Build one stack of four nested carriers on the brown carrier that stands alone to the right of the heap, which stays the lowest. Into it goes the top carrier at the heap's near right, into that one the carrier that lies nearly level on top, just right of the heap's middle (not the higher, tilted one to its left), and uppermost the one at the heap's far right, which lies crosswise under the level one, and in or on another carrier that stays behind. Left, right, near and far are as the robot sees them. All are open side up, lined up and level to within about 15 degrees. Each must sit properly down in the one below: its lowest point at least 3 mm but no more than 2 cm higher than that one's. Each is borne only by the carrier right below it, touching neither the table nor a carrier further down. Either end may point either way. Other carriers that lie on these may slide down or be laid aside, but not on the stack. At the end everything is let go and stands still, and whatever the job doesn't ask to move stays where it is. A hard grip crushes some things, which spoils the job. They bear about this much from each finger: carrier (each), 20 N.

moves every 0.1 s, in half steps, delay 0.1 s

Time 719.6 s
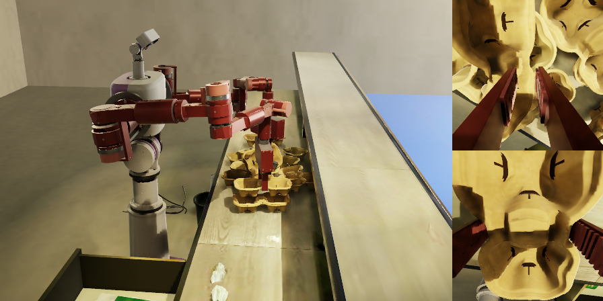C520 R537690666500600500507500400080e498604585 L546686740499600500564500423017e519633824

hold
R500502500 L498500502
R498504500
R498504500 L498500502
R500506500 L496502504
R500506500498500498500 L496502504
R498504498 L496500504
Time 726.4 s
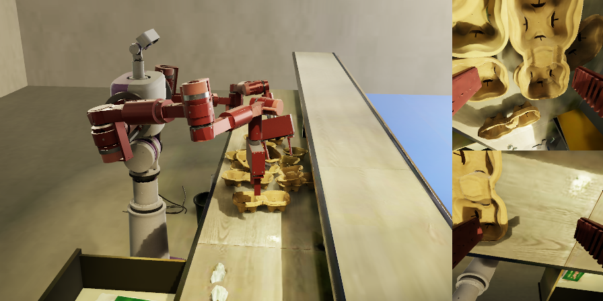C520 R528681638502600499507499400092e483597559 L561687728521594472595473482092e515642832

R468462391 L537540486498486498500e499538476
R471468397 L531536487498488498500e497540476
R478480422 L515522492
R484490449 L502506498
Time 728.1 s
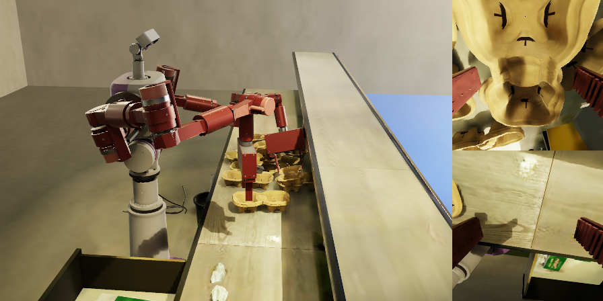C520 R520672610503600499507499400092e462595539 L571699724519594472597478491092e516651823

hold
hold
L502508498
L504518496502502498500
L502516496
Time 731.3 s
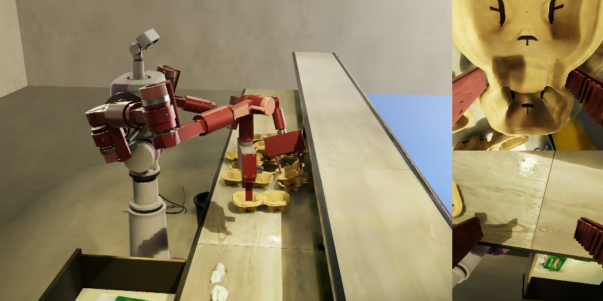C520 R520672610503600499507499400092e462595539 L573701724524592470594471485081e514655824

L502494502e496514498
Le496514496
hold
hold
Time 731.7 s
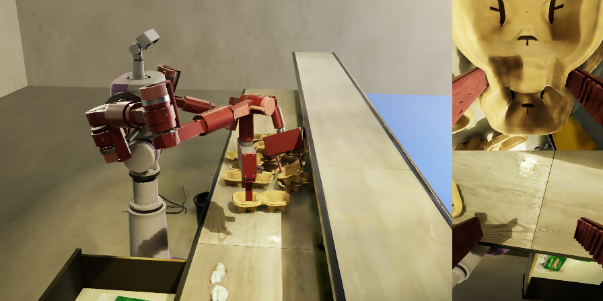C520 R520672610503600499507499400092e462595539 L573699724527592470593468484081e513656825

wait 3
L496488500500500496500
L494476501499500494500
L494464499499500492500
L494456497499500490500
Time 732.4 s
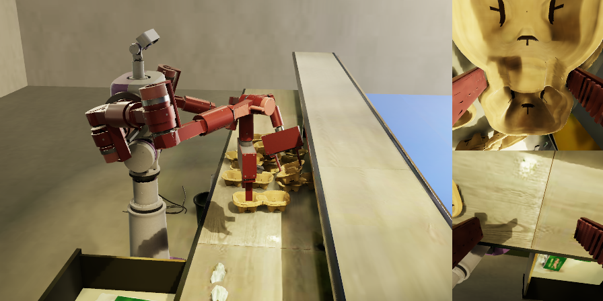C520 R520672610503600499507499400092e462595539 L572697724529591470592465484081e513656825

L482458482501512494500e505500487
L474462469504522498500e509498475
L460474446506534503500
L450482429511546507500
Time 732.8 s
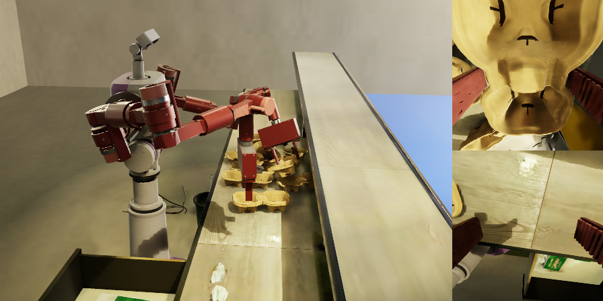C520 R520672610503600499507499400092e462595539 L567688719528590468588462473081e515654822

L447486423513550509500
L447486421513550509500
L449490423515550508500
L452492425517550508500
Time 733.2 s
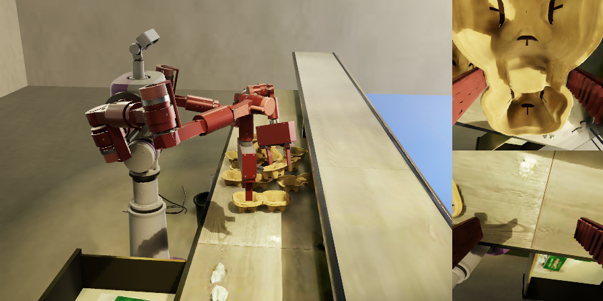C520 R520672610503600499507499400092e462595539 L556685703511595469573472438081e520647806

L454496425517548506500
L454498425517548506500
L453500423519550506500
L453502419519550506500
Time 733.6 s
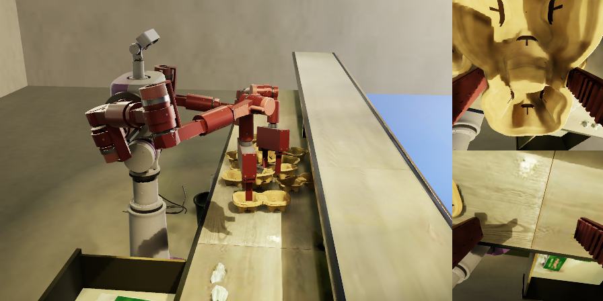C520 R520672610503600499507499400092e462595539 L546685687496598481545485412081e521638784

L457508420517546504500
L459512418515542504500
L471510437510530503500
L484508460508518501500e469466435
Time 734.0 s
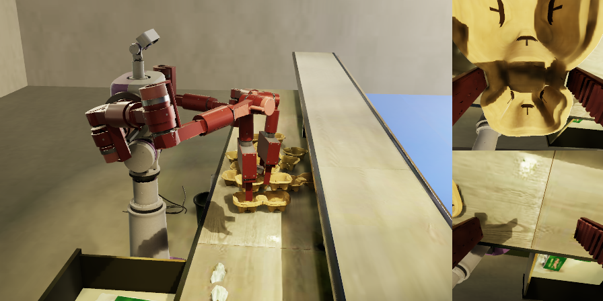C520 R520672610503600499507499400092e462595539 L537687670488599495514497401081e514630759

L490504479504508500500e485474469
L500498496
hold
hold
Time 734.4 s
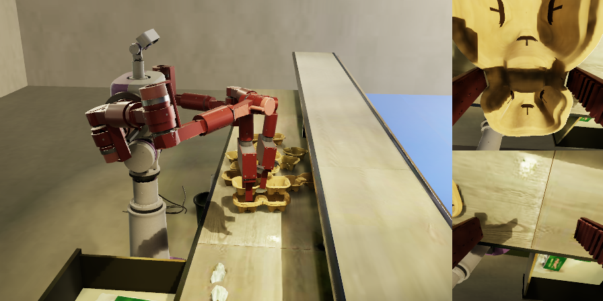C520 R520672610503600499507499400092e462595539 L535688666488599499508500400081e511627751

hold
L502520498498500498500
L504540498496500496500
L502550502
L502552502
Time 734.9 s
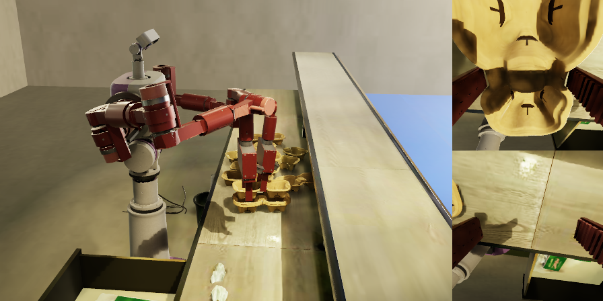C520 R520672610503600499507499400092e462595539 L536693666490599497508498400081e512629753

L500540500e503504506
L498524500e503492506
L502510502
hold
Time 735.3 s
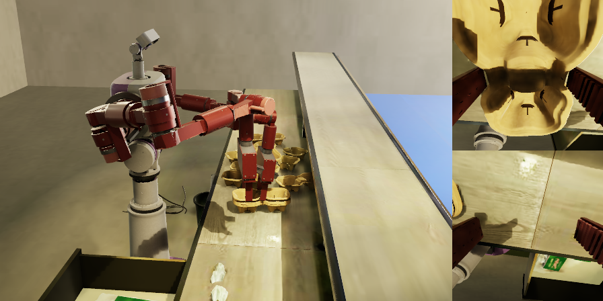C520 R520672610503600499507499400092e462595539 L536700666490599497508498400081e512631754

hold
hold
L500500500500500500514
L500500500500500500512
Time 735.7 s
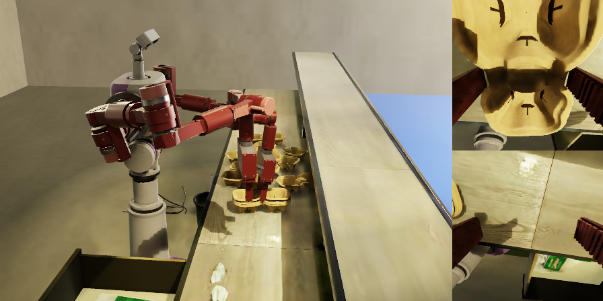C520 R520672610503600499507499400092e462595539 L536701666490599497508498400084e512631754

L500488500
L500474500
L502452516e512462519
L503436530e520450534
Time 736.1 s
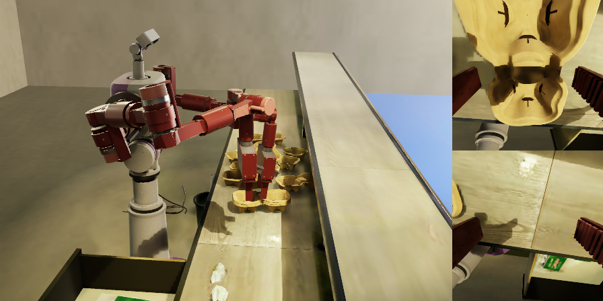C520 R520672610503600499507499400092e462595539 L536697667490599497508498400092e513629755

L504428558
L503426580
L504432590
L503444586
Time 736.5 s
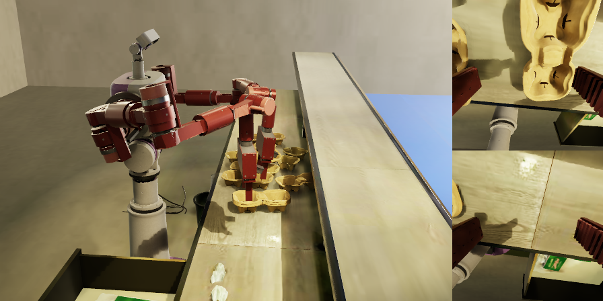C520 R520672610503600499507499400092e462595539 L536682680490599497508498400092e518620768

L503464564
L505480544
L500492520
L501496506
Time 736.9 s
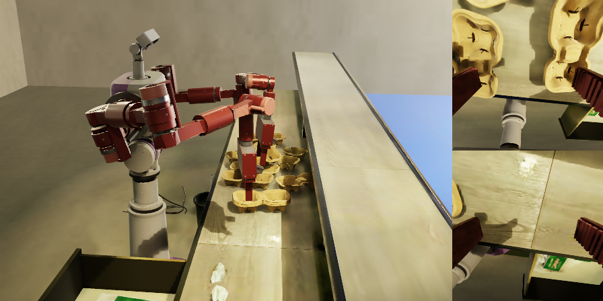C520 R520672610503600499507499400092e462595539 L537675692490599497508498400092e522618780

hold
hold
hold
hold
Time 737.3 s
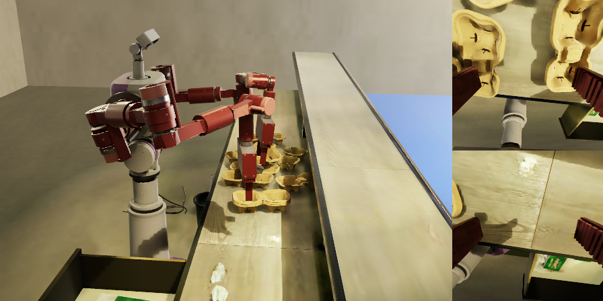C520 R520672610503600499507499400092e462595539 L537675693490599497508498400092e522618781

hold
hold
hold
hold
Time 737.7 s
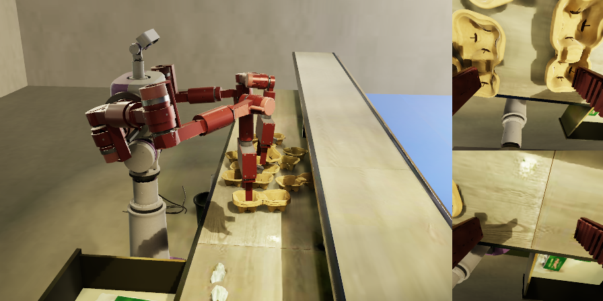C520 R520672610503600499507499400092e462595539 L537675693490599497508498400092e522618781

hold
hold
hold
hold
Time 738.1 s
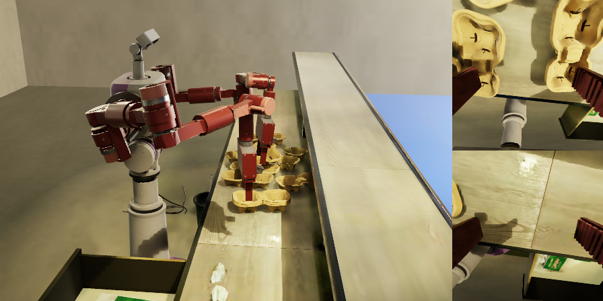C520 R520672610503600499507499400092e462595539 L537675693490599497508498400092e522618781

done
